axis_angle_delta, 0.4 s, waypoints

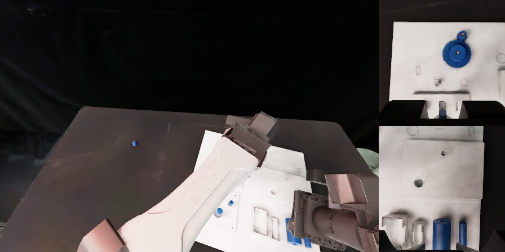R 253 -240 62, 35 -6 -93, -21 -98 -1, 47. L 399 -72 72, 42 -13 -90, -25 -97 2, 9. Camera 192 55 550, 63 0 -78, 4 -100 2

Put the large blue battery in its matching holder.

right position: -0.1 -0.1 -0.2; rotation: -0.44 0.84 -0.31 0.6; gripper: 4.8
left position: 0.2 -0.2 -1.4; rotation: 0.87 0.43 0.23 1.0; gripper: 0.0
